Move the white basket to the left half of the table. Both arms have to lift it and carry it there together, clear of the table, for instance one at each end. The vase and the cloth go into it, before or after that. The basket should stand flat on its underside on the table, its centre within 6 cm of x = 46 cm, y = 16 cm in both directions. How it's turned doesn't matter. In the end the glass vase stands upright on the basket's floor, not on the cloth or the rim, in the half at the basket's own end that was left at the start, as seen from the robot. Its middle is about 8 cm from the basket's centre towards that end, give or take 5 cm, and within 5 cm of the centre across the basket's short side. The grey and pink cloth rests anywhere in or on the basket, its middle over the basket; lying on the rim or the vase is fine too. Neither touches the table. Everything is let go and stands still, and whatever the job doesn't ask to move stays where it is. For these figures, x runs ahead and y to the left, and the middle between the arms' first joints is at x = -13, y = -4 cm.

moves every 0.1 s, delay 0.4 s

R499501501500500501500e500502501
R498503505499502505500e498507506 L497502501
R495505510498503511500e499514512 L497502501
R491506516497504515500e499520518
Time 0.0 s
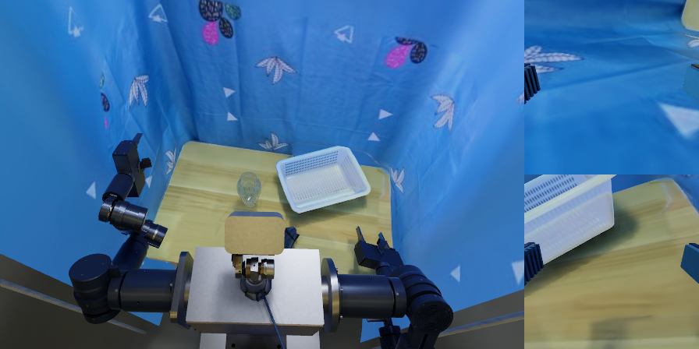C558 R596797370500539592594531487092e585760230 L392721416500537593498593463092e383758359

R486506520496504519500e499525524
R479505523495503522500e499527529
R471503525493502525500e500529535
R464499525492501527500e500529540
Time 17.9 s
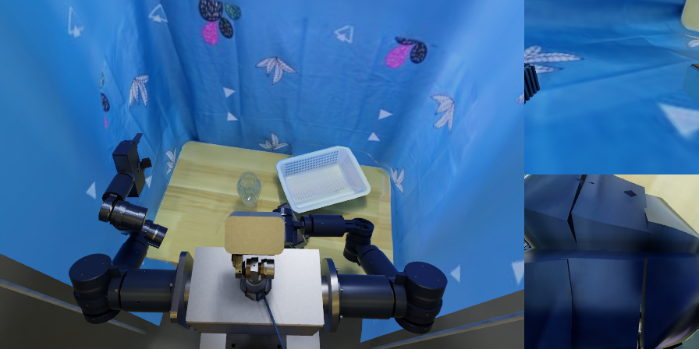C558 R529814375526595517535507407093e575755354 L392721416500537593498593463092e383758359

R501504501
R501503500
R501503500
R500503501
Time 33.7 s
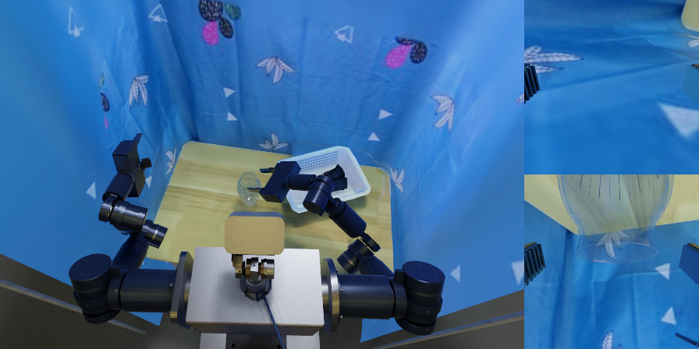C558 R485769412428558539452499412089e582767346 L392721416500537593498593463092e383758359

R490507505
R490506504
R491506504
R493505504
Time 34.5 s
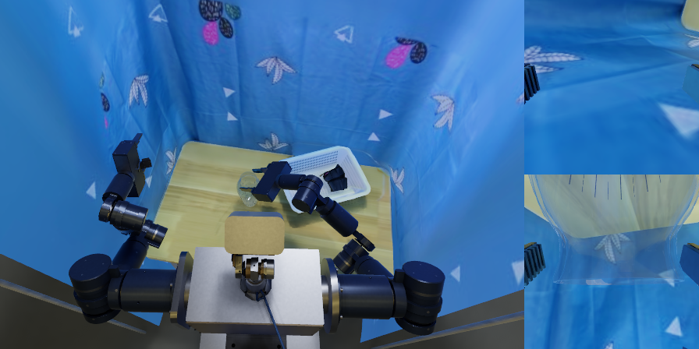C558 R477776416428558538452499412089e577766346 L392721416500537593498593463092e383758359

R500500500500500500460
R500501500500500500460
R500500500500500500460
R500494500
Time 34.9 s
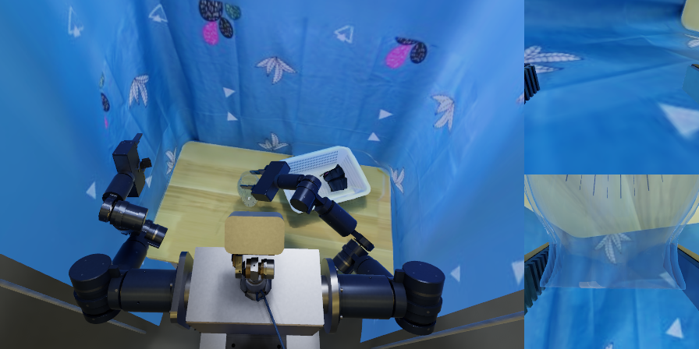C558 R476776417428558539452500412068e577766346 L392721416500537593498593463092e383758359

R500488500
R500486500
R499486500
R499486500
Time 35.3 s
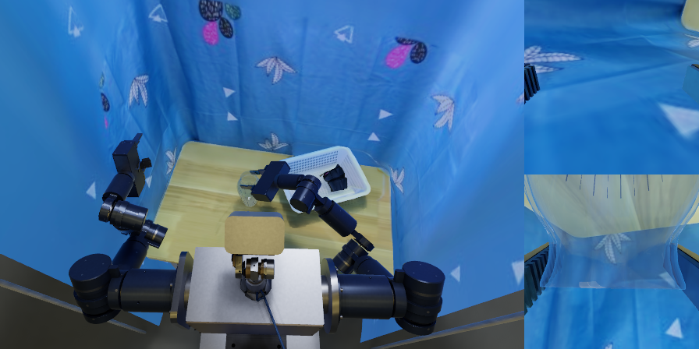C558 R477776417428558539452500412068e577766346 L392721416500537593498593463092e383758359

R500486500
R500492500
hold
hold
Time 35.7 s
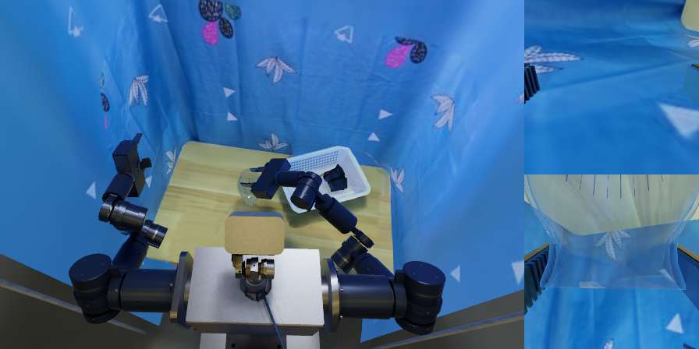C558 R477771417429558539452500412068e576764348 L392721416500537593498593463092e383758359

hold
R504494503501501500490e500498502
R517478512502505499490e499494505
R534461521502510499490e497490509
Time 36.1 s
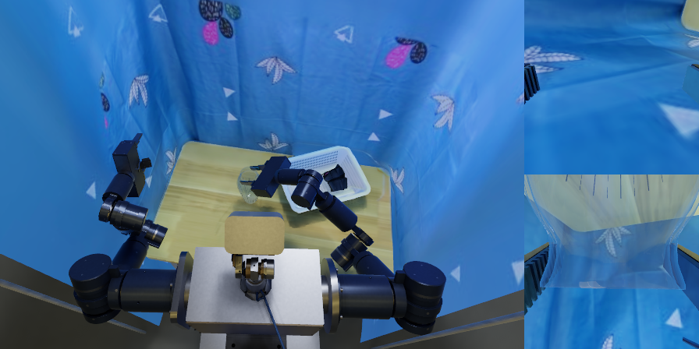C558 R477768417429558539452500412068e576762349 L392721416500537593498593463092e383758359

R549448526502515500490e497487511
R559443525502518501490e496485512
R564444520501519502490e496485512
R562453514500518503490e496486510
R550466508499515504490e497489507
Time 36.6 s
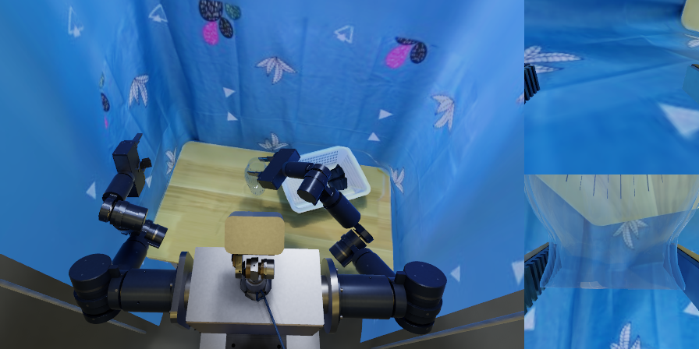C558 R488756423434558548443502418068e575760352 L392721416500537593498593463092e383758359

R530481503499509503490e498493504
R511493501500503501490e499498502
hold
hold
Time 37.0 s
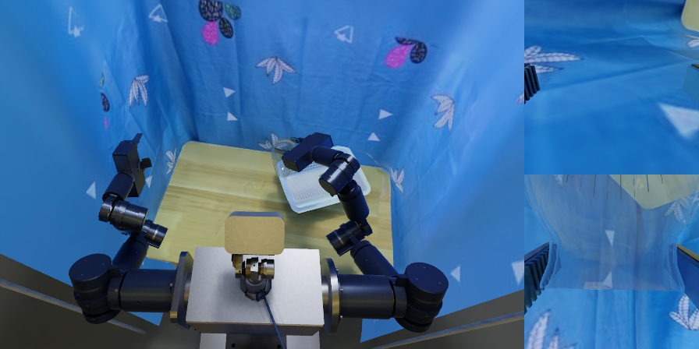C558 R514734430448556564422500437069e574754356 L392721416500537593498593463092e383758359

hold
hold
R504508502500501500490e504506497
R515528507500503500490e517521489
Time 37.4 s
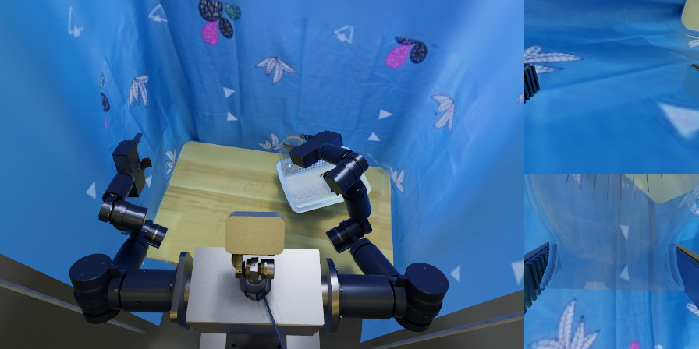C558 R520731431450555567419498441069e574753357 L392721416500537593498593463092e383758359

R527552510499506499490e531536478
R534568506498506498490e539543468
R533572497499504497490e541542461
R526563491499503497490e535534462
R516541491e522519474
R506516496e509507490
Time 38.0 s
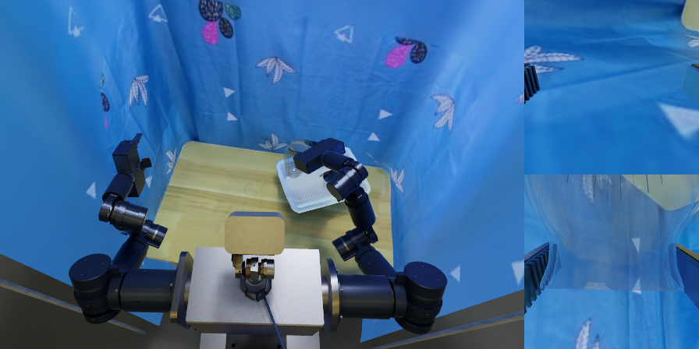C558 R527746433454555569416498446069e582762350 L392721416500537593498593463092e383758359

R501503499
hold
hold
hold
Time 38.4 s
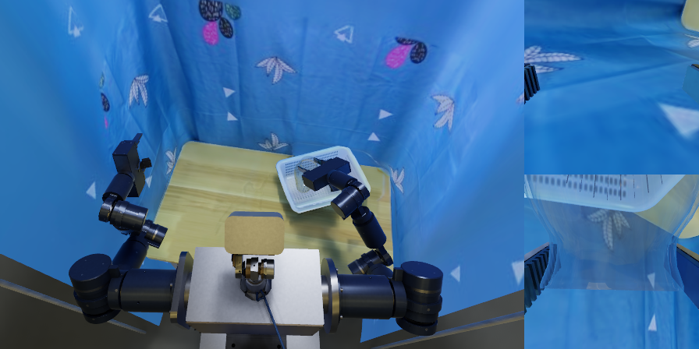C558 R537768430459558570414500449069e594775337 L392721416500537593498593463092e383758359

R500506500
R500512500
R500514500
R500510500
R501506500
R500505500
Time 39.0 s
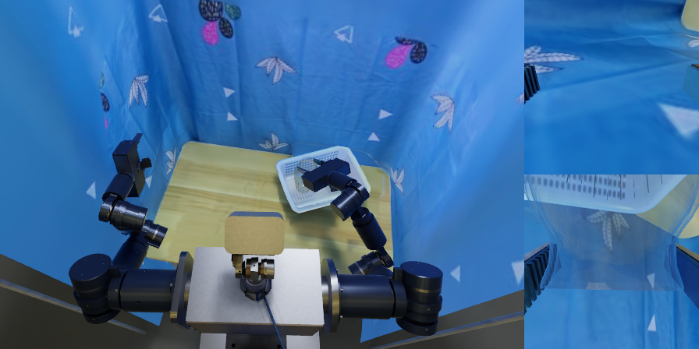C558 R536770430458558570414500449069e595776336 L392721416500537593498593463092e383758359

R500505500
R500502500500500500524
R500501500500500499524
R500501500499500499516
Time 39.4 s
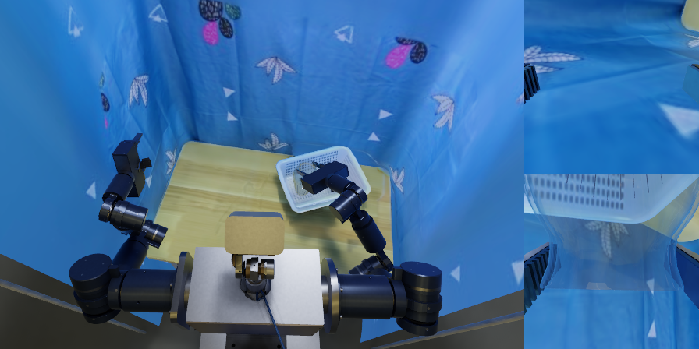C558 R536774430458558570414499449069e595777333 L392721416500537593498593463092e383758359

hold
hold
hold
R502495497
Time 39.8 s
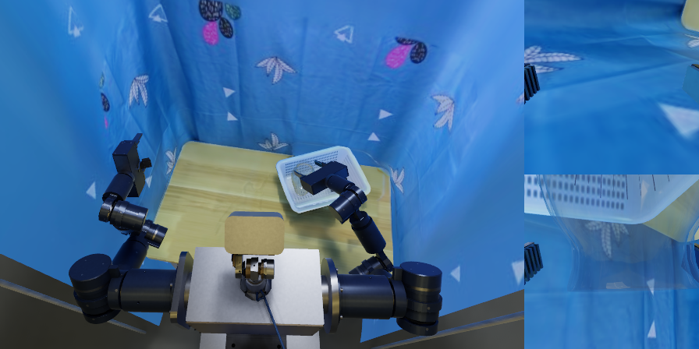C558 R536774430458557570414500449092e595778333 L392721416500537593498593463092e383758359

R504490495
R504488495
R503488494
R503490495
R503490495
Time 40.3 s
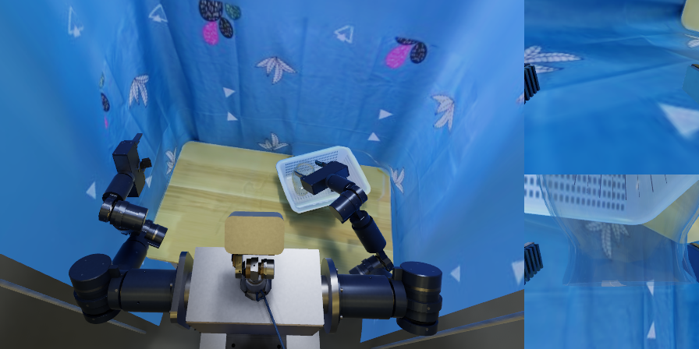C558 R536773429458558570414500449092e595777333 L392721416500537593498593463092e383758359

R504489495
R504488494
R504488494
R503490496
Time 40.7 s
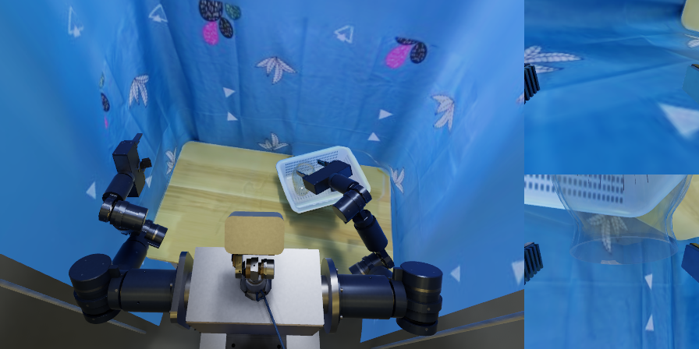C558 R538768427458558570414500449092e595776335 L392721416500537593498593463092e383758359

R501495498
hold
hold
hold
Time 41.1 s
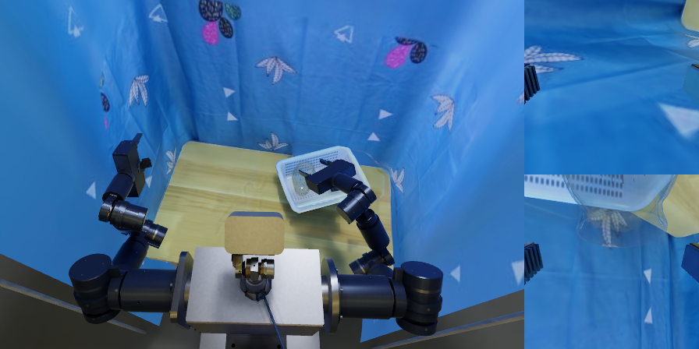C558 R539763424458558570414500449092e595775337 L392721416500537593498593463092e383758359

R501505496500499497500e499502497
R503516486501497489500e494505492
R506528473500494479500e487509487
R510534462499491473500e482510484
R514533456498490471500e480511480
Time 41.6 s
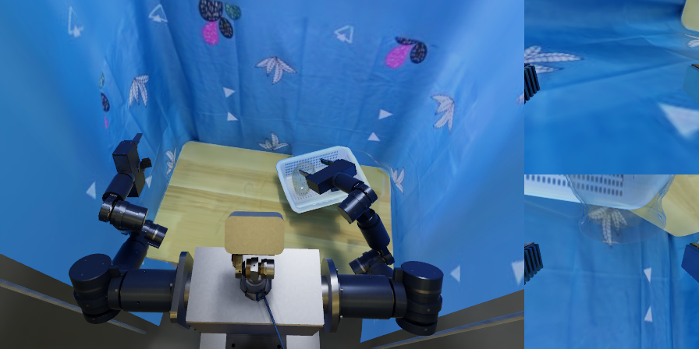C558 R540762424459558570414501449092e595774337 L392721416500537593498593463092e383758359

R516529454497490473500e480510480
R516522456497491477500e482509480
R514516463496493482500e485506484
R508509477497496490500e490503491
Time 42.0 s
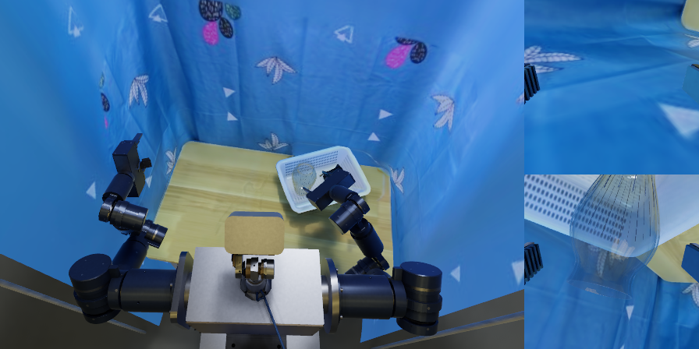C558 R544774411474571566426529440092e590778333 L392721416500537593498593463092e383758359

R502503491499499497500e496501496
hold
hold
hold
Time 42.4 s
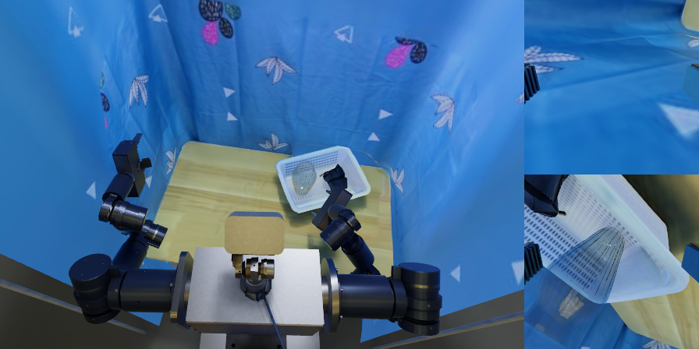C558 R549783394490580559446545429092e583781326 L392721416500537593498593463092e383758359

hold
R500503501500499497500e499499501
R501511504499497488500e496498502
R502519506498494478500e491496504
R504522507497492471500e488495505
R507521508497491466500e486494505
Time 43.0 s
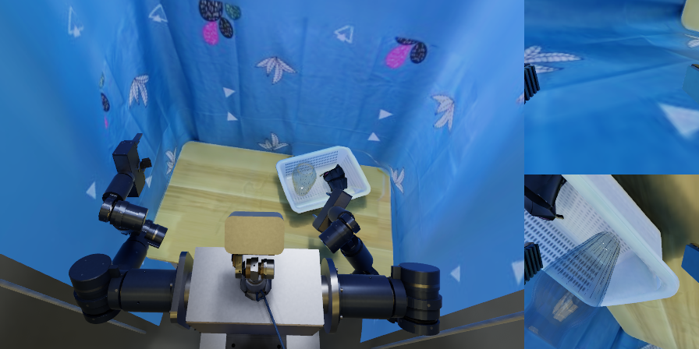C558 R550783392491580559448546429092e581781325 L392721416500537593498593463092e383758359

R509515509498490463500e486494505
R510507509499491463500e486494504
R509500508499492466500e487494504
R507496506500494474500e491496503
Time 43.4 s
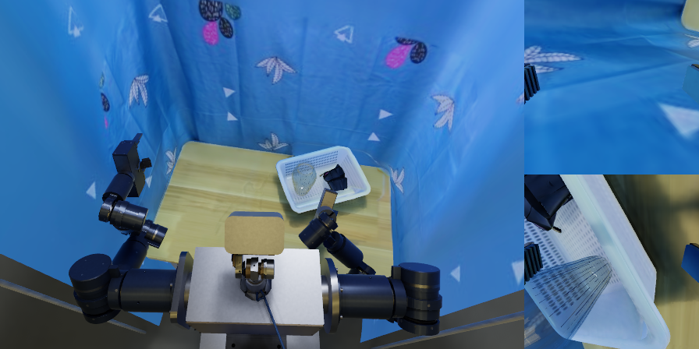C558 R551792395515582555475557422092e578780327 L392721416500537593498593463092e383758359

R504496503500497485500e495498501
R502498501500499495500e498499500
hold
hold
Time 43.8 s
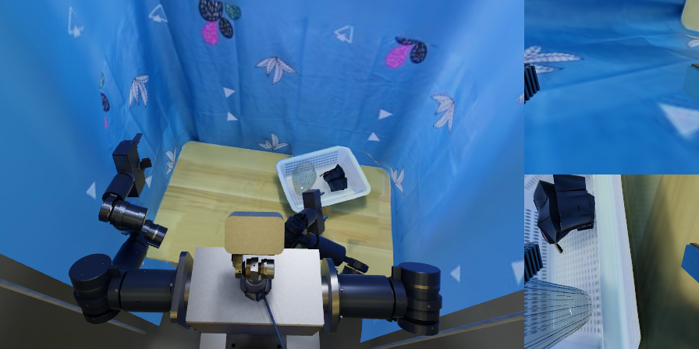C558 R555795398548567557517556419092e572777328 L392721416500537593498593463092e383758359

hold
hold
L506498502500501501500e501499501
L521496509500505503500e503497503
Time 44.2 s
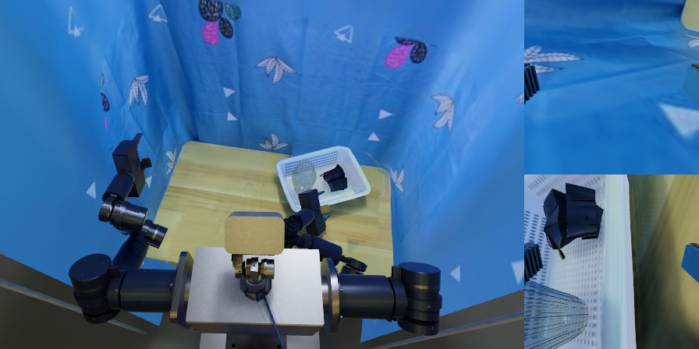C558 R556794399552563558524554420092e571777329 L392721416500537593498593463092e383758359

L541494518501509506500e506496503
L562494525501513509500e508493505
L581499527500516511500e511490507
L596508525500519512500e513488508
L607520521499521513500e515488508
L612534514497521513500e518486508
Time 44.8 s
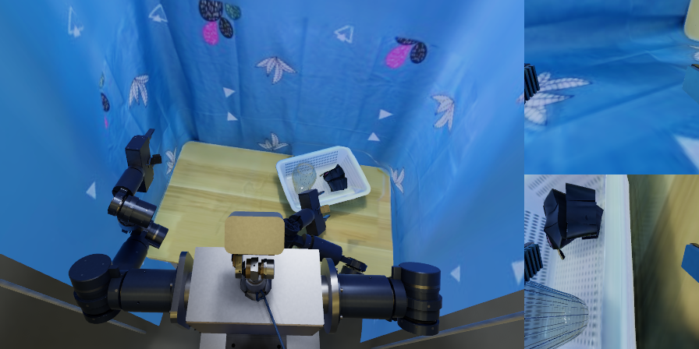C558 R556794399552563558524554420092e571777329 L404720422506537593488592464092e384757361

L610547507496521513500e519485508
L601560501495519512500e520485507
L588569498493516511500e520485506
L572574497493514510500e521486505
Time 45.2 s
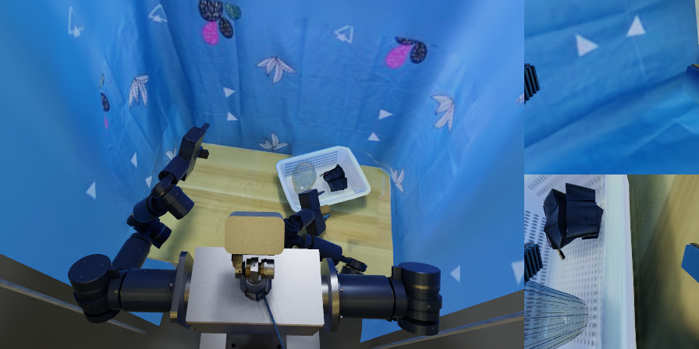C558 R556794399552563558524554420092e571777329 L448726431525541588461587471092e390752364

L556573497494511509500e519488503
L540569500494508508500e519489502
L527559504495505506500e516490502
L516549506497503504500e514491501
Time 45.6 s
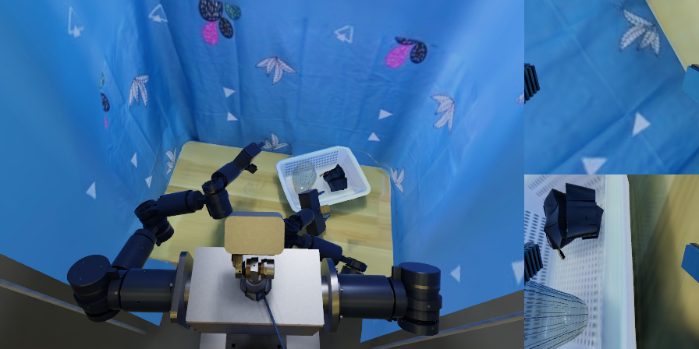C558 R556794399552563558524554420092e571777329 L490754430539554574439576477092e399745366

L509538507498502503500e511493500
L505525507498501502500e509495500
L503513504e506497500
L501505501e502499500
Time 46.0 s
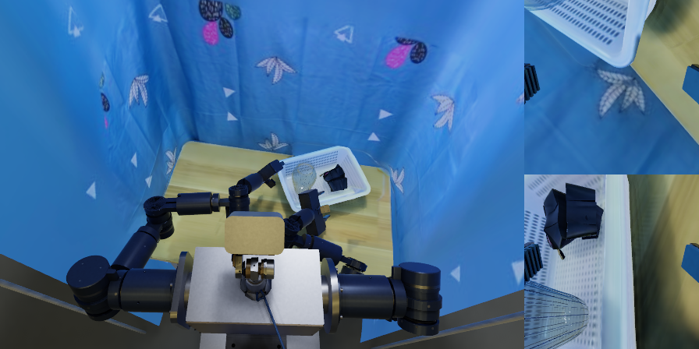C558 R556794399552563558524554420092e571777329 L506783431540564565429567479092e407741367

hold
hold
hold
hold
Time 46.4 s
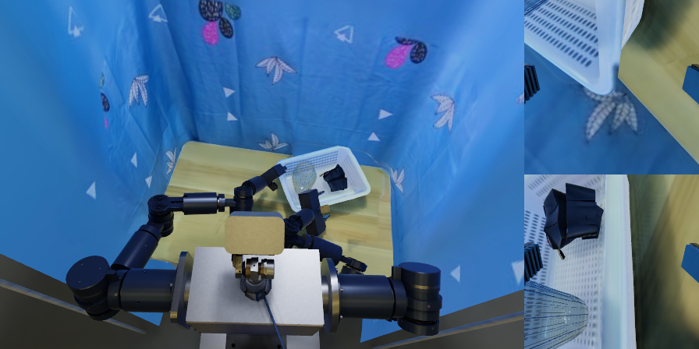C558 R556794399552563558524554420092e571777329 L508792433540566563427564478092e410739367

R503504503500500499463 L503503504500500500463
R507507507500500500463 L506506508500500501463
R509507508500501500481 L508508508500501500482
R508507507 L508507507
R507508507e503504495 L506508508
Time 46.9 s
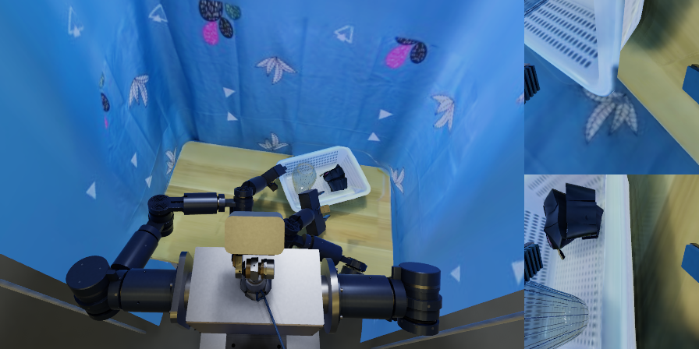C558 R556794399552563558524555420083e571777329 L508793433539566564427564478083e410739367

R507508508e503504494 L506509508
R507509507 L506509508
R507509507 L505509507
R507508507 L505508507
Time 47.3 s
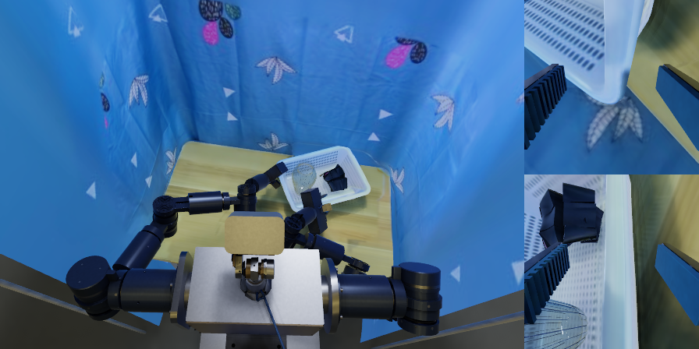C558 R559797402553562558524555420057e574777329 L511795437540566564427565479057e414738366

R506507507 L505508507
R505506506 L505507505
R504505505 L504506504
R504505505 L503506504
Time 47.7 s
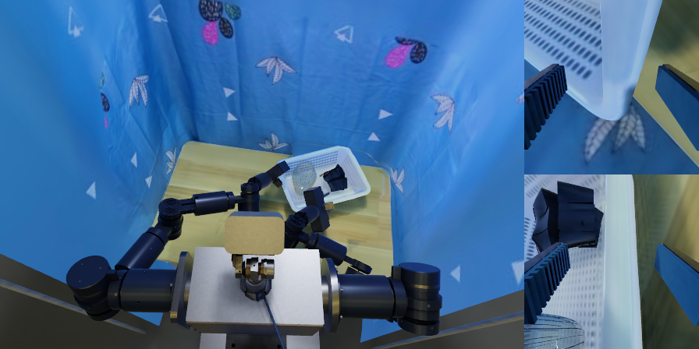C558 R562800405553562558524555420057e575778328 L513799441540566564427565479057e419739363

R504504504 L503504504
R502502501500500500460 L502502501500500500460
R500501500500500500460 L500500500500500500460
R500500500500500500462 L500500500500500501462
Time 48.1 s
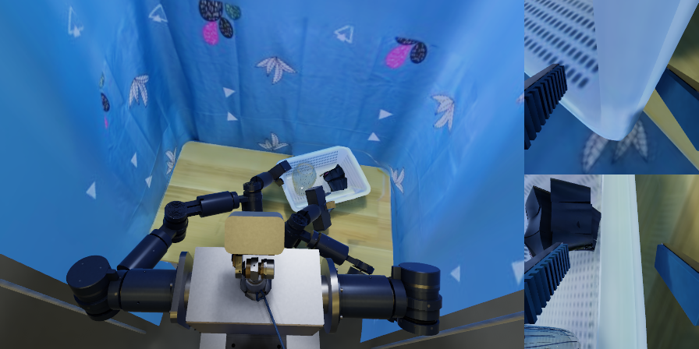C558 R565803408553562558524554419057e577779328 L515802444540566564427565479057e423739361

R500500500500500500479 L500500500500500500478
R500500500500500500484 L500500499500500499480
R500500500500500500484 L500500500500499500480
R500500500500500500484 L501500500500499500480
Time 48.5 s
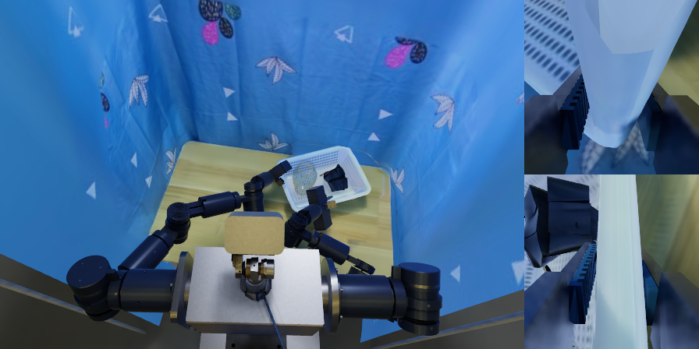C558 R566804408553562557524554419019e578779328 L515803444539566564426564479022e425739360

R500496500 L501496499
R500492500 L500492500
R497489501 L496491500
R494488501 L493488501
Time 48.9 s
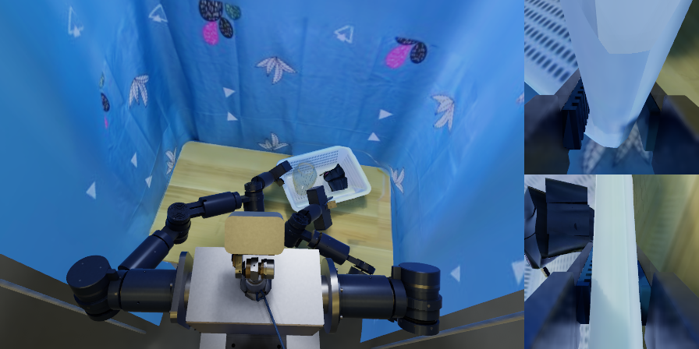C558 R566804408553562557524554419017e578779328 L515803444539566564426564480022e425739360

R492488501 L493488502e488490510
R495492501 L495492502e492491507
R498497500 L497496502
hold
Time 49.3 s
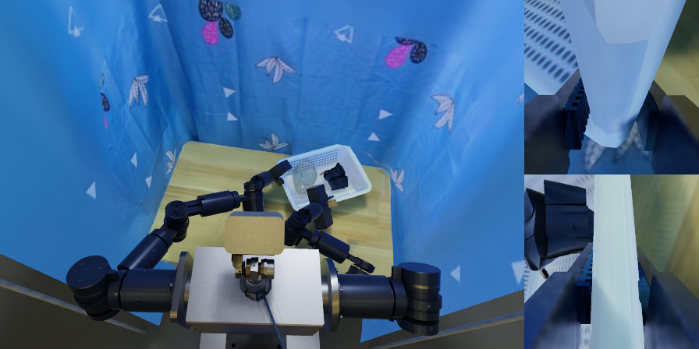C558 R566801408554562557524553419016e578778329 L515800443539567563426564479022e424738362

hold
hold
R496498501500498501490 L495498498500498500490
R493496502500497501490 L489496496500497500490
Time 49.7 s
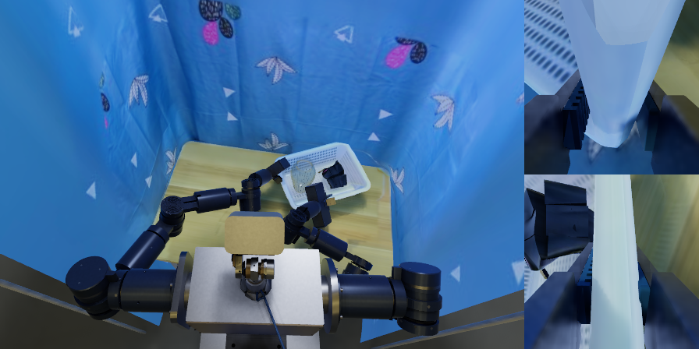C558 R564799408554562557524553419016e576777330 L513798444539567564426564479021e421736364

R492495502501497500490 L487495496500497500490
R492495502501496500490 L487496496500496500490
R492496502500496500490 L487496496500496500490
R494497502 L491497497
R494497502500497500490 L491498497500497500490
